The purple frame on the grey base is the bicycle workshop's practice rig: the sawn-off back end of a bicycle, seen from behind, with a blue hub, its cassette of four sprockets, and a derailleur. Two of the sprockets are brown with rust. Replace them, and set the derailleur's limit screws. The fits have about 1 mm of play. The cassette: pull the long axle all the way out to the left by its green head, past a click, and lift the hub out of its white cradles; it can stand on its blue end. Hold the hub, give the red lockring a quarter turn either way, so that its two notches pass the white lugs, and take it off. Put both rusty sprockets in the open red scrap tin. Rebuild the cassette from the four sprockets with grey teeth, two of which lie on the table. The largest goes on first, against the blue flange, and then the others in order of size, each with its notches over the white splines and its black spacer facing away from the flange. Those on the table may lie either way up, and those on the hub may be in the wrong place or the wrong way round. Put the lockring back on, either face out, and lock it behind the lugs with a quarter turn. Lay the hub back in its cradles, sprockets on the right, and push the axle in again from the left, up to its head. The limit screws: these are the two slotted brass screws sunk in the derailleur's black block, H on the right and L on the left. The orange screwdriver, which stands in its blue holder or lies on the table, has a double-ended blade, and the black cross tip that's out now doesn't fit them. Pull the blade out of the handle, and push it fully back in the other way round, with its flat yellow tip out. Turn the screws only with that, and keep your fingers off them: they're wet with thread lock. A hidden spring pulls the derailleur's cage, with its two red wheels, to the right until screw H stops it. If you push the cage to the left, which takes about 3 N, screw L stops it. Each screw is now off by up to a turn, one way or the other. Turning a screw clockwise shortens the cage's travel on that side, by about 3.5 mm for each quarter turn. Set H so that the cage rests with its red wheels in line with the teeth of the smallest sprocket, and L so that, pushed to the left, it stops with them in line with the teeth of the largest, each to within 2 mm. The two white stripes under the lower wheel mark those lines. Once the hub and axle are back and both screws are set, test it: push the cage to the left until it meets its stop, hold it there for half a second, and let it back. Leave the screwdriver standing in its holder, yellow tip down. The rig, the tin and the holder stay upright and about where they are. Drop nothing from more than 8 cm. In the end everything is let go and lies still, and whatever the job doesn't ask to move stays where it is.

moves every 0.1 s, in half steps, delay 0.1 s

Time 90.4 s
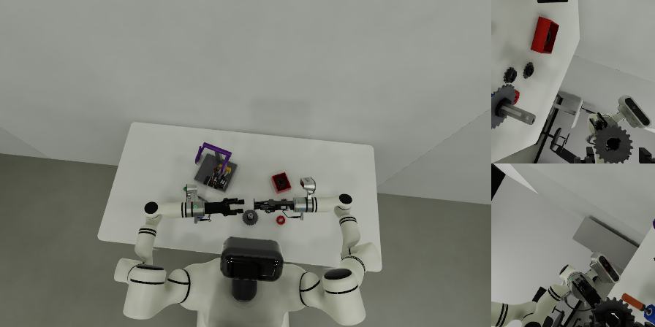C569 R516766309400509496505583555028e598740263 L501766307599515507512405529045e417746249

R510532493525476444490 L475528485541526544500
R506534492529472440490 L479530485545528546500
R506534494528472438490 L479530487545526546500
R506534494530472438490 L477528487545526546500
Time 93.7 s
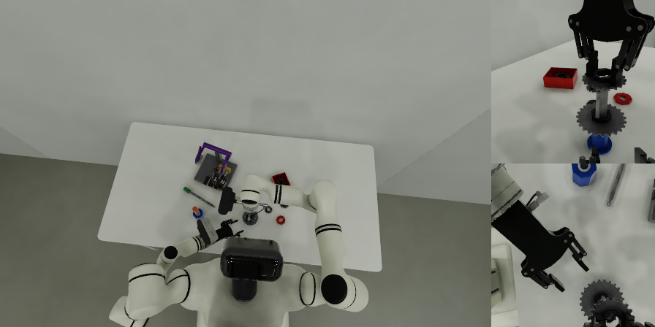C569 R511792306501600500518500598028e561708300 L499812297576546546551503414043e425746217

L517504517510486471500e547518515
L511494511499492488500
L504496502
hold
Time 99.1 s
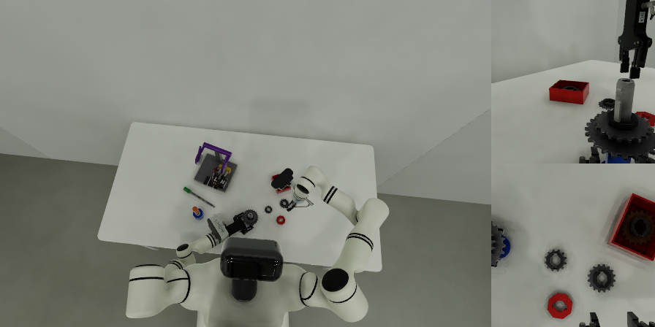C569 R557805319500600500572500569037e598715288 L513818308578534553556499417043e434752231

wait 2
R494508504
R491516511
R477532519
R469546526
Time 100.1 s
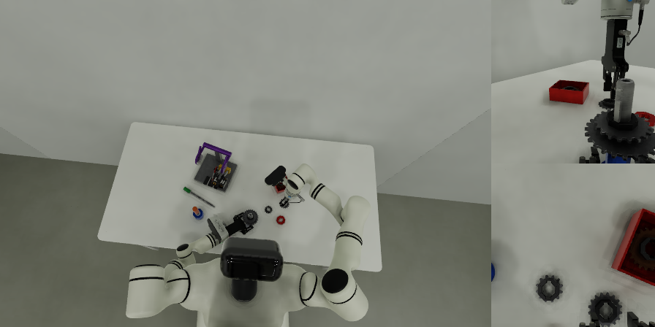C569 R551818326499600500573501569037e587721290 L513818308578534553556500417043e434752231

R498522500
R498516498
R498508498
R498504496
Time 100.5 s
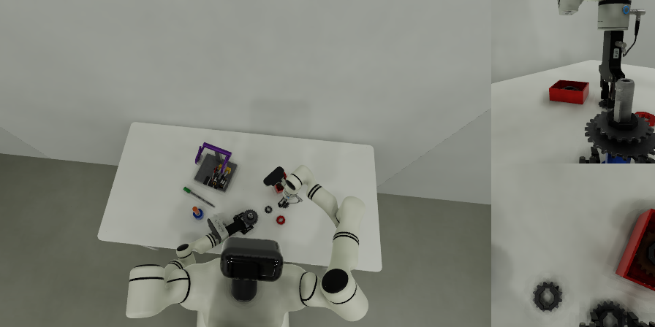C569 R551821326499600500573500569037e585723290 L513818308578534553556500417043e434752231

R500502496500498498462
R500502496500498498462
R498502496500500500473
R498502496500500500473
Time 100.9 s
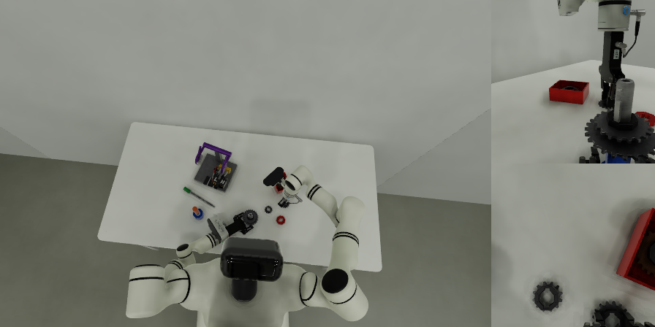C569 R551821326500600500573500569028e585723290 L513818308578534553556500417043e434752231

R500502498500498500473
hold
hold
hold
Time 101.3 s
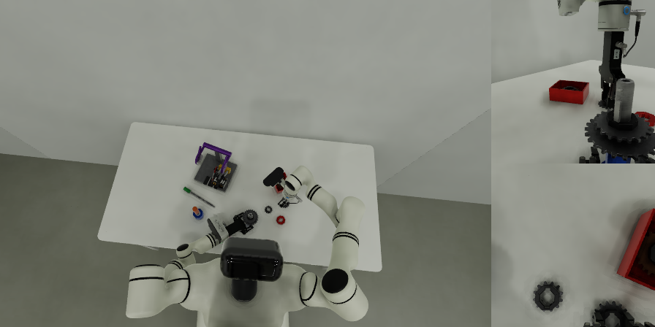C569 R550821326500600500572500569028e586722290 L513818308578534553556500417043e434752231

hold
R500488498
R500476498
R492450492500494500490
R477428487500488500490
R452420473500472500490
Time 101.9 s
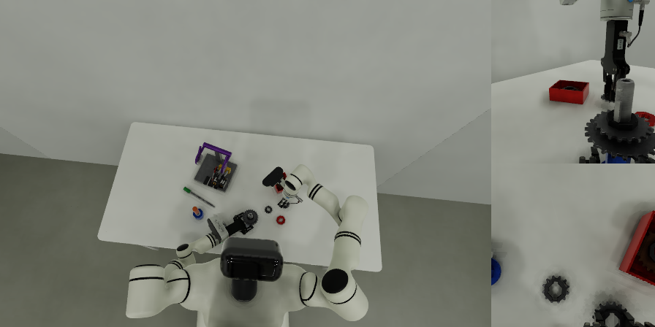C569 R548813323500600499569501572028e586719292 L513818308578534553556500417043e434752231

R436422460502460500490
R419424449502452500490
R417424447502450500490
R415428447502450502490
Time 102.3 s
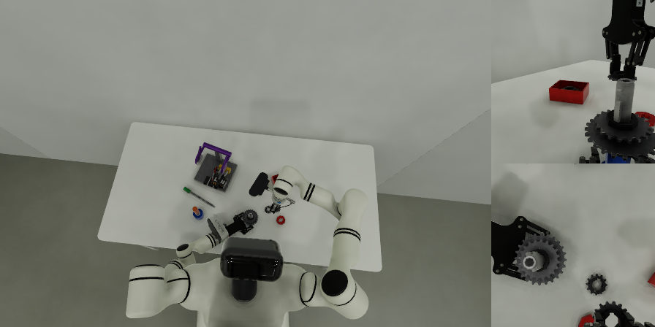C569 R533797313500600500543500590028e582713296 L513818308578534553556500417043e434752231

R419434449500452502490
R442452461500466500490
R460466474502478500490
R483484491502490500490
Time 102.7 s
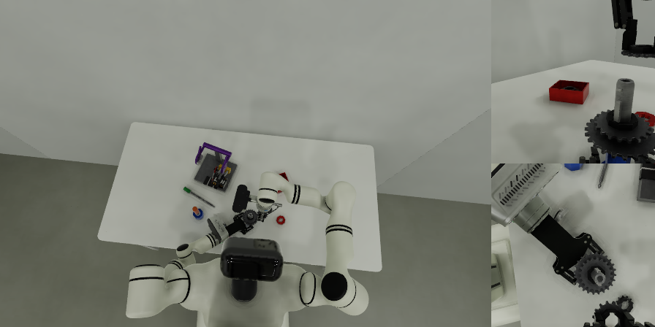C569 R521787305500600500519500598028e573709299 L513818308578534553556500417043e434752231

R492494498
hold
hold
R492500502
R484504503
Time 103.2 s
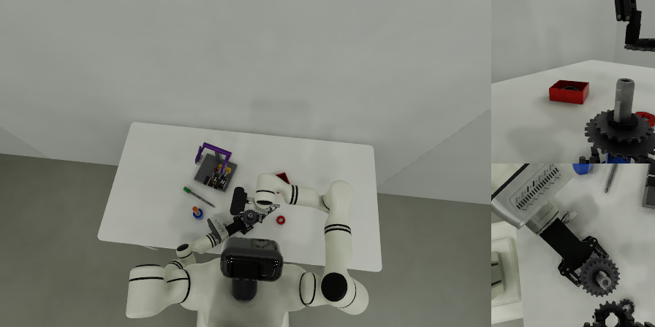C569 R520787305500600500518500598028e571708300 L513818308578534553556500417043e434752231

R468508506
R458514508
R460518506
R468518506
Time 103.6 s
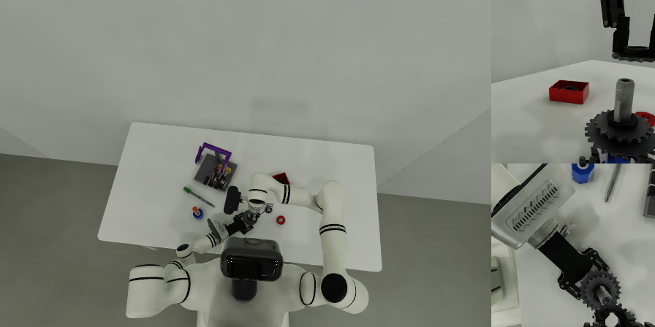C569 R513789306500600500518500598028e566709300 L513818308578534553556500417043e434752231

R482514503
R492510502
R498506502
hold
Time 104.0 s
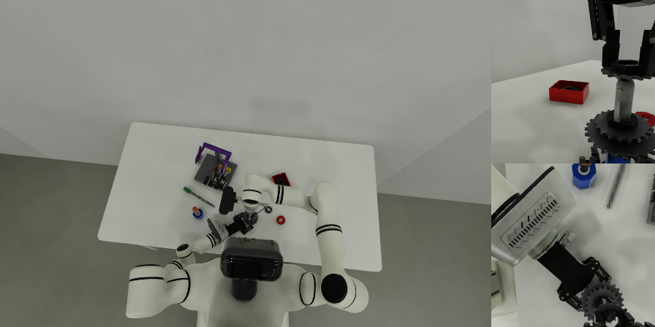C569 R511791306500600500518500598028e562710300 L513818308578534553556500417043e434752231

hold
hold
R500506500
R500512500
R500514500
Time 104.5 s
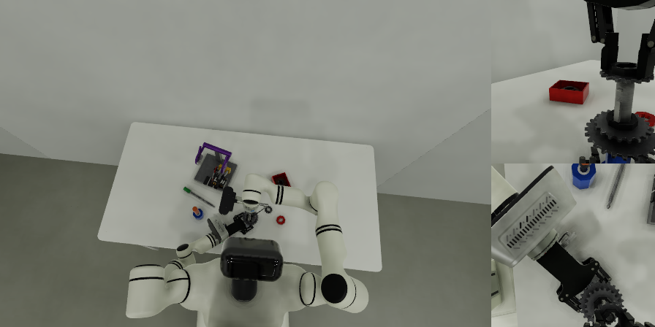C569 R511793306500600500518500598028e562710299 L513818308578534553556500417043e434752231

R500514500
R500514500
R500512500
R500512500
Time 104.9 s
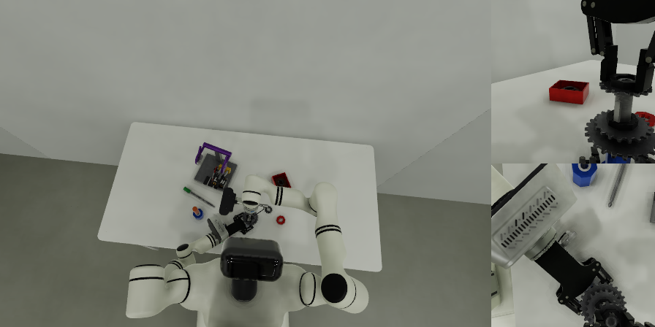C569 R511795306500600500518500598028e562712299 L513818308578534553556500417043e434752231

R500514500
R500512500
R500512500
R500514500
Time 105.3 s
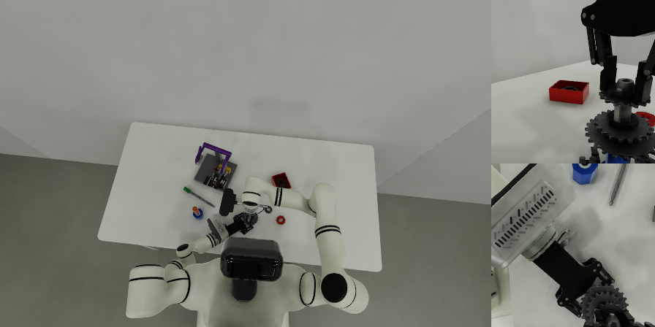C569 R511798306500600500518500598028e562713298 L513818308578534553556500417043e434752231

R500514500
R500512500
R500514500
R500512500
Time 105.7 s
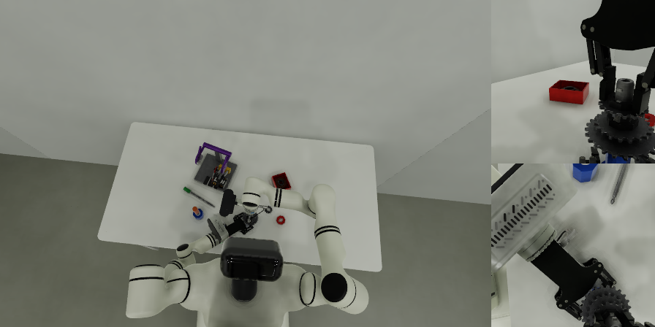C569 R511800306500600500518500598028e562714298 L513818308578534553556500417043e434752231

R500510500
R500508500
R500506500
hold
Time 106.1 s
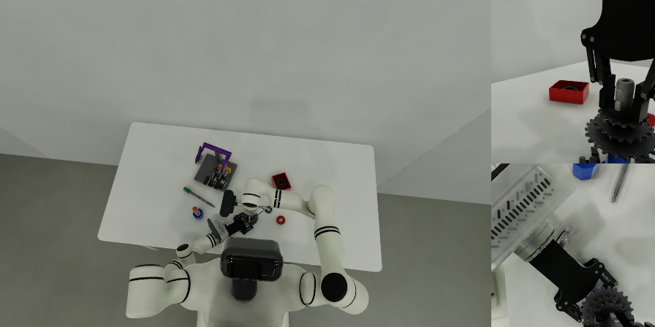C569 R511802306500600500518500598028e562715298 L513818308578534553556500417043e434752231

hold
hold
R500500500500500500514
R500500500500500500511
R500500500500500500509
